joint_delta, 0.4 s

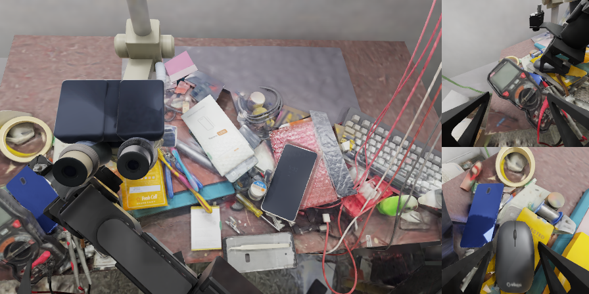R joints -38 -5 50 -63 -22 2 57, 512 131 64, 42 40 -81, 74 -67 6, 78. L joints -15 -13 -3 115 -7 -1 -29, 378 236 124, 94 1 -33, -11 -94 -33, 99. Camera 353 -79 634, 38 -13 -91, -9 -99 11

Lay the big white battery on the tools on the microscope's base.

R527539499385505462563501
